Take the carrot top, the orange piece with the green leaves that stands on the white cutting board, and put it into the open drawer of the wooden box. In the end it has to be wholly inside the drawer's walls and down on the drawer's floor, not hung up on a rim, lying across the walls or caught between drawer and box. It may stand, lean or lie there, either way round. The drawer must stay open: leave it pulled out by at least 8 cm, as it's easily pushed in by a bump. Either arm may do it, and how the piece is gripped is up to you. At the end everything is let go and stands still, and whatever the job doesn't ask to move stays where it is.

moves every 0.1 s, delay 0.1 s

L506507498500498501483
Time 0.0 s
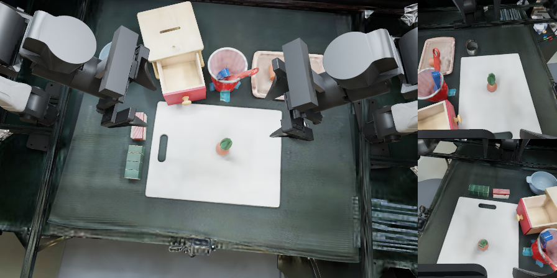C577 R530630291427568491491503600073 L473631297577563489486500401074

L511515495500497502483
L522532491500494504494
L530551488500491508507
L533568488501488512500
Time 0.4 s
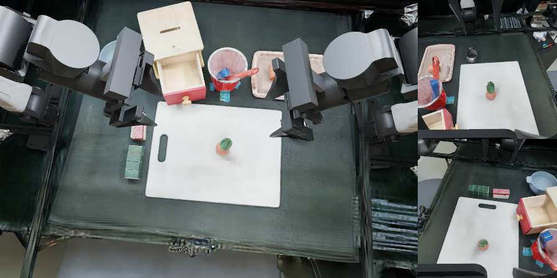C577 R530630291427568491491503600073 L479630294580559489487499401058

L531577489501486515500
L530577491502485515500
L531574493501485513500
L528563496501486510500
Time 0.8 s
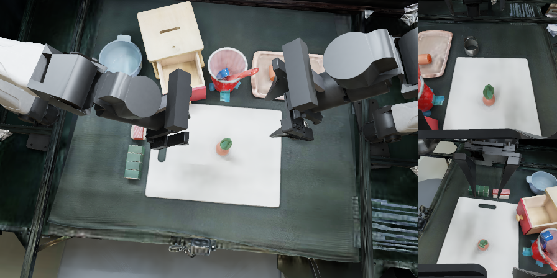C577 R530630291427568491491503600073 L490646289575565496496499400057

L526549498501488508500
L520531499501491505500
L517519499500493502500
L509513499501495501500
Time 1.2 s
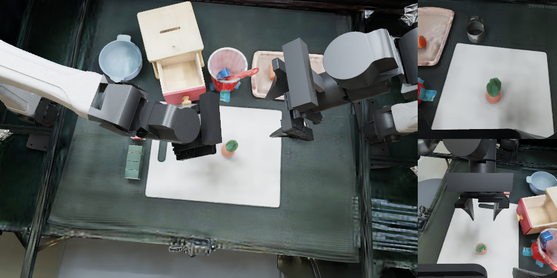C577 R530630291427568491491503600073 L499663288568573506508500400057

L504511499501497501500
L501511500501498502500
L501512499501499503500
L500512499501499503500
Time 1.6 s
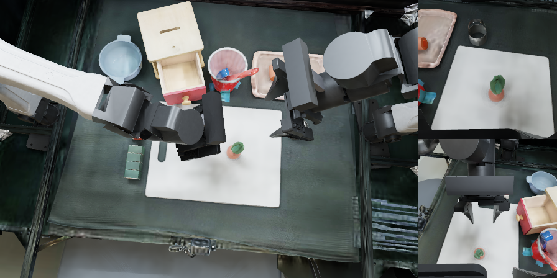C577 R530630291427568491491503600073 L500663288569572507510500401057

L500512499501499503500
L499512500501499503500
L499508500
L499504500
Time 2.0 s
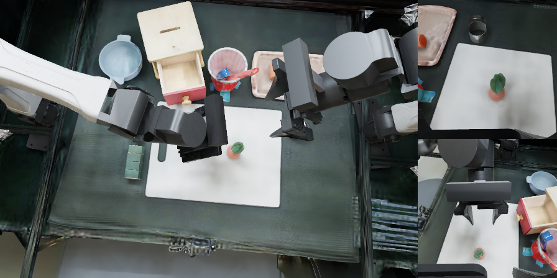C577 R530630291427568491491503600073 L500666288568573508511501401057

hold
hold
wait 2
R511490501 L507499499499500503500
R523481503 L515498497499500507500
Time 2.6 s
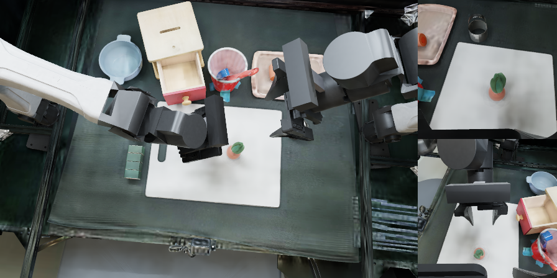C577 R530630291427568491491503600073 L500666288567574509511501401057

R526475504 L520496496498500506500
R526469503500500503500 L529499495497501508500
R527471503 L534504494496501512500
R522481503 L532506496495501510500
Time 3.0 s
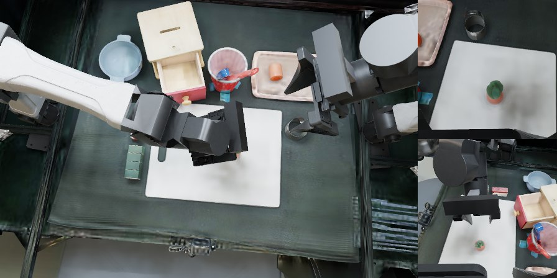C577 R539622292427568491491503600073 L506666286558581510511505401057

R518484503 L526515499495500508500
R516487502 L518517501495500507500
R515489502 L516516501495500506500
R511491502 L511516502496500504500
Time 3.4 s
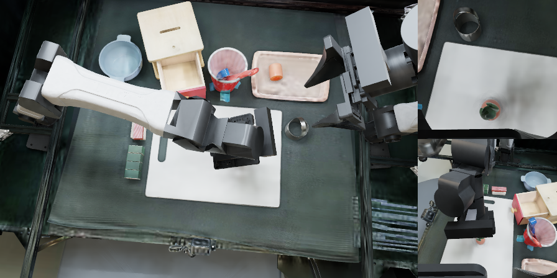C577 R545616293427568491491503600073 L515671285549587509511505401057

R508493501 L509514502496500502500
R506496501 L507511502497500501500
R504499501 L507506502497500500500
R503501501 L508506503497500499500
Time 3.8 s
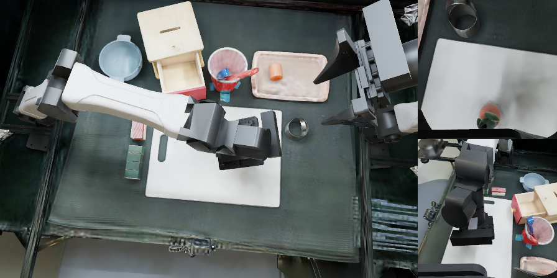C577 R548613293426567491491503600073 L516676284546588509511504401057

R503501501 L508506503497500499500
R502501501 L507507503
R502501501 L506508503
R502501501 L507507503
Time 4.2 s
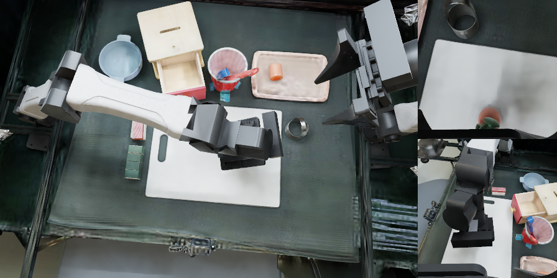C577 R548613293426567491491503600073 L518678285546588509511504401057

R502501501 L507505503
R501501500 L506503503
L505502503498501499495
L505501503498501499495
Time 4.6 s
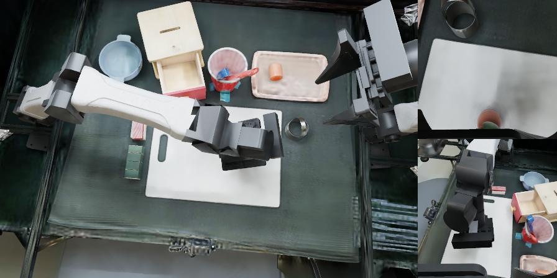C577 R548613293427568491491503600073 L518679284546588509511504401055

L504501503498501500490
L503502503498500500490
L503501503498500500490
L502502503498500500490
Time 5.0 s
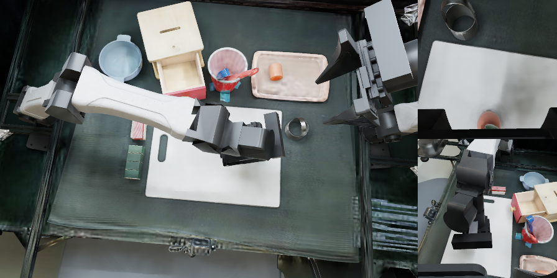C577 R548613293427568491491503600073 L519679284547588508511503401036

L501502502498501500490
L501501500499501500490
L499501499500501501495
L499501499500501500495
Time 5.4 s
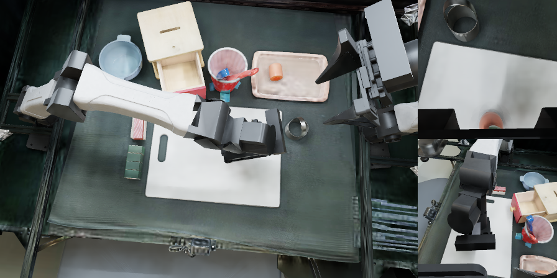C577 R548613293427568491491503600073 L520679285547588506512501401028

L499501499500501500495
L498501500501500500505
L498501500
L498501500
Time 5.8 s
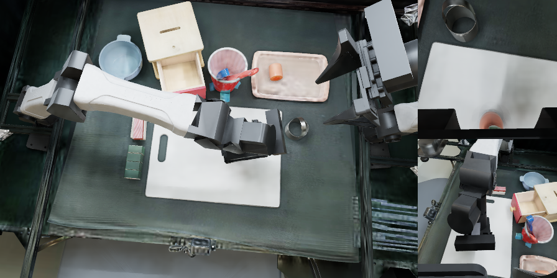C577 R548613293427568491491503600073 L520679285547588506511501401027

L498501500
L498501500
L498501500
L498501501
L498501501
L498501501
L496490501
L495478500
L491454501
L491431501500498498500
L494414508498497491500
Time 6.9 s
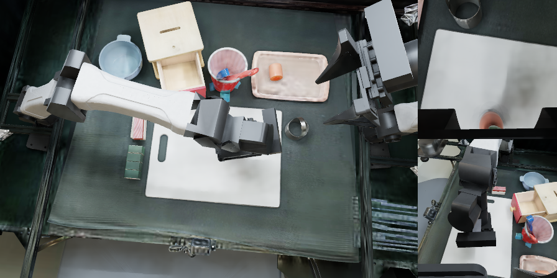C577 R548613293427568491491503600073 L514675286539592508511504401028

L488415516498495490500
L469433534499495494500
L464437549499493491500
L457449565499493491500
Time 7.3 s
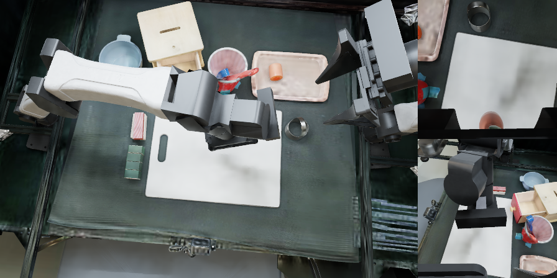C577 R548613293427568491491503600073 L507657292540591509514503401028

L455463569499494492500
L455482567499497495500
L456495564499499498500
L464499553499501498500
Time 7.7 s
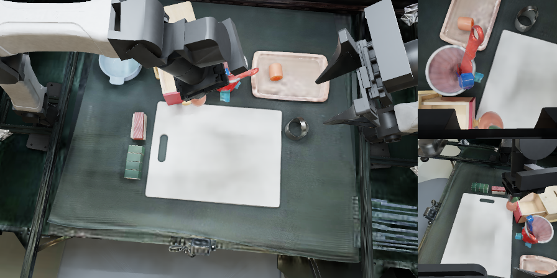C577 R548613293427568491491503600073 L493650316543589514525503403028

L472496543499502497500
L482491527499503496500
L489488516499503495500
L496486506499503494500
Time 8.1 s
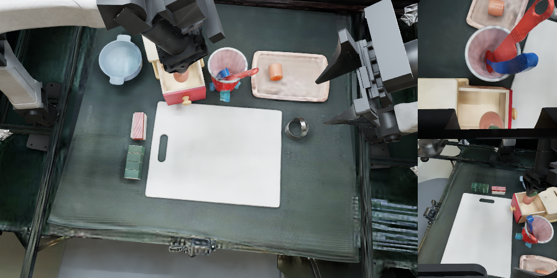C577 R548613293427568491491503600073 L484654332540590514528503404028

L499485501500503494500
L500484499500502495500
L500483500500502495500
L500483500500501495500
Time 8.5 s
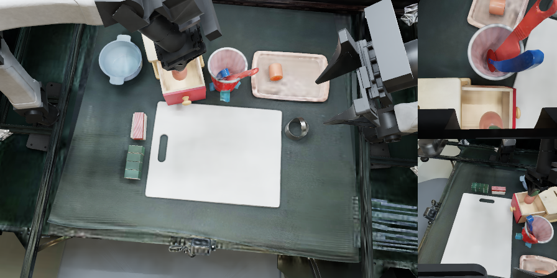C577 R548613293427568491491503600073 L483654333541590513526502404028

L500483500500501495500
L501485500500501495500
L501489500500501497500
L502494501
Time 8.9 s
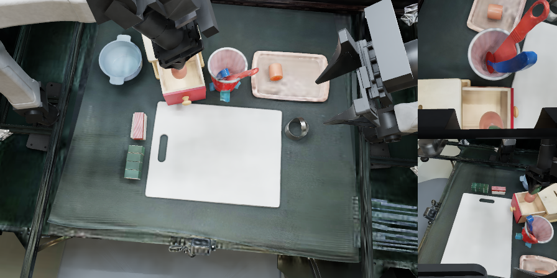C577 R548613293427568491491503600073 L483651333544589513525501403028

L502497501
L502497501
L502497501
L502498500
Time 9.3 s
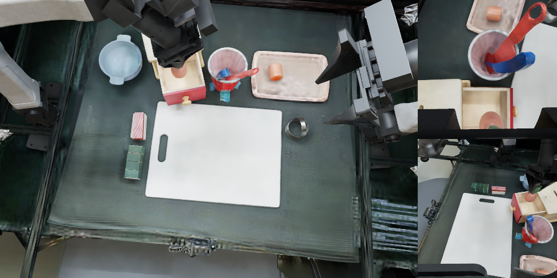C577 R548613293427568491491503600073 L483651333545588512525501403028

hold
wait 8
L500509501
L500517503
L499534503
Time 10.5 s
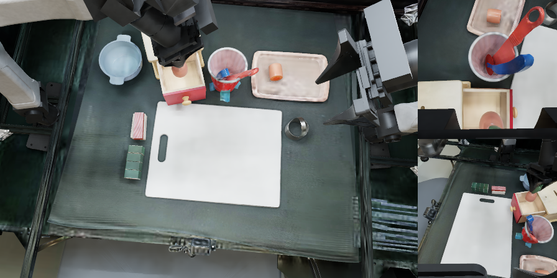C577 R548613293427568491491503600073 L484650333547588513525501403028

L492551503499499503500
L488555501499500504500
L488549501499500504500
L490540500
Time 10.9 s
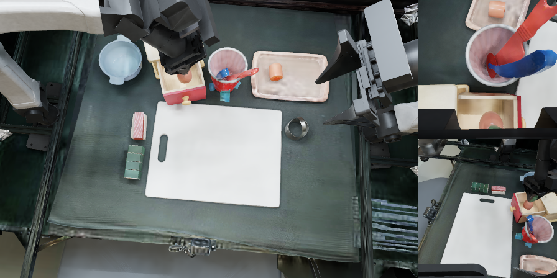C577 R548613293427568491491503600073 L485663334547587513525501403028

L491536499
L490533499499500503500
L490531498499500503500
L490526498498500503500
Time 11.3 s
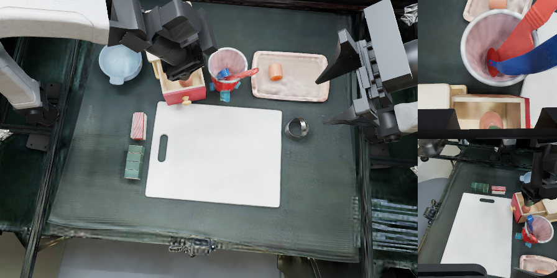C577 R548613293427568491491503600073 L485671334548587513525501403028

L490522499498500504500
L491518499498500504500
L492516499499500504500
L491516499499500504500
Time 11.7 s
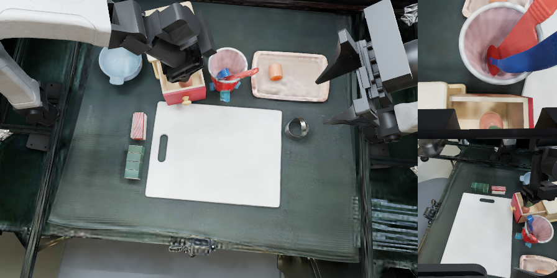C577 R548613293427568491491503600073 L485673334548587513525501403028

L492516499499500504500
L492516499499500504500
L492514499499500503500
L495510499
L498504500
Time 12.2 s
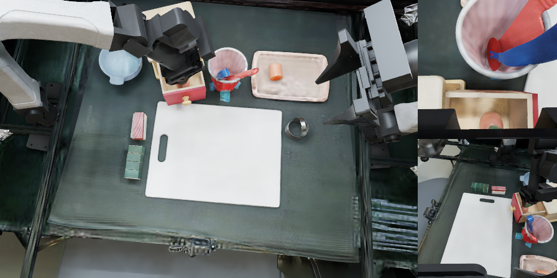C577 R548613293427568491491503600073 L483676334546588513525501403028

hold
hold
L500500500500500500514
L500500500500500500510
L500499500500500500506
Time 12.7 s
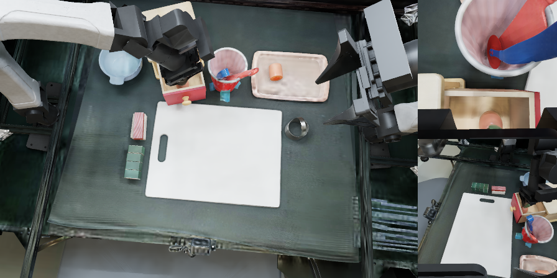C577 R548613293427568491491503600073 L482677334546588512525501403036

hold
L499494500
L499489499
L497476499
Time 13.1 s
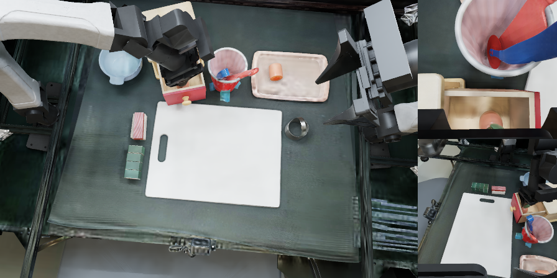C577 R548613293427568491491503600073 L482677334545588512525501403037

L499462499
L503444500501500495500
L505432501502500492500
L504431501503500491500
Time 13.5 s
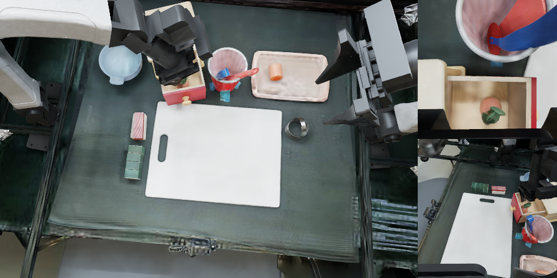C577 R548613293427568491491503600073 L478672333538592510525501403037

L503435501503500490500
L502449500502500491519
L501460500502500493519
L502470500502500494509
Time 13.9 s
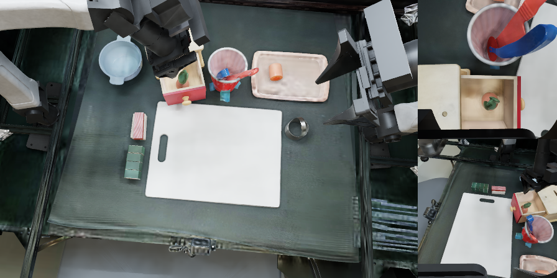C577 R548613293427568491491503600073 L477659333540591511525501403053

L503475501502500494500
L503477501502500494500
L503477501502500494500
L503477501502500494500
L503477501502500494500
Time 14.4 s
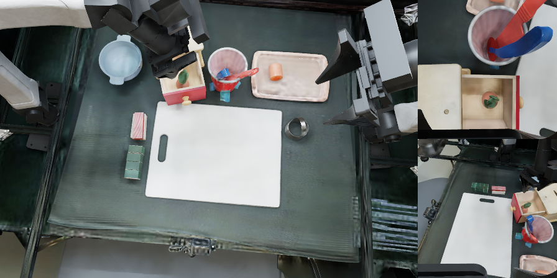C577 R548613293427568491491503600073 L477657333541591511525501403057

L503480501502500494500
L501487500501500496500
L500495500
hold
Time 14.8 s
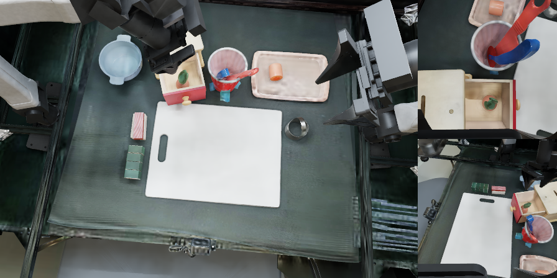C577 R548613293427568491491503600073 L478652333546588512525500403057

L500502500
L500502500
L500502500
L500502500
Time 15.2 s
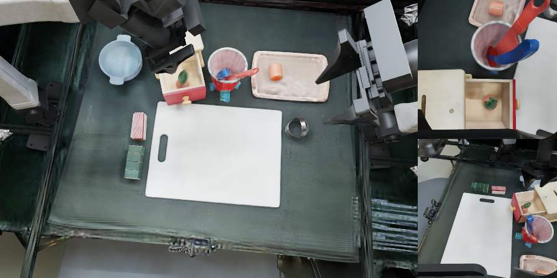C577 R548613293427568491491503600073 L478652333546588512525500403057

L500502500
L500502500
hold
hold
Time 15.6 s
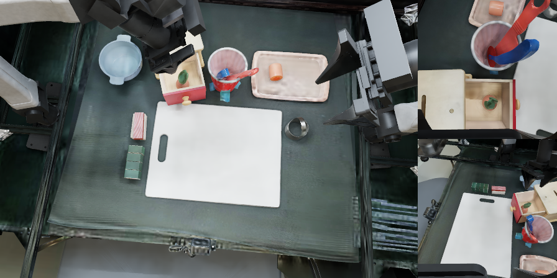C577 R548613293427568491491503600073 L478652333546588512525500403057

hold
hold
hold
hold
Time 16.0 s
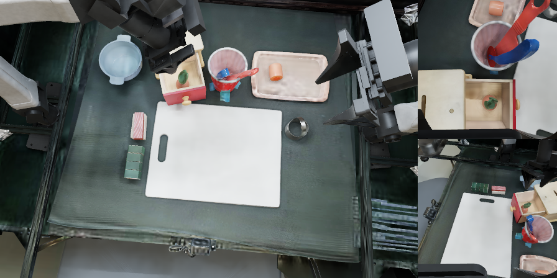C577 R548613293427568491491503600073 L478652333546588512525500403057

hold
hold
hold
hold
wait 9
done
